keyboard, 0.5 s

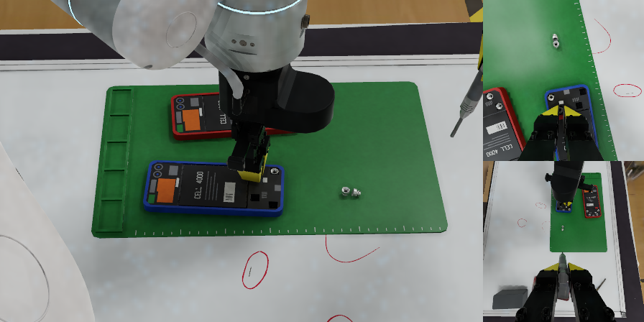R 250 646 728, -22 98 -2, -2 2 100, 14. L 18 807 741, 0 100 0, -25 0 -97, 8. Camera 846, 0 73 68, 100 0 0

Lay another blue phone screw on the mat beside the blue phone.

R> x14 L> r14 w1 x6
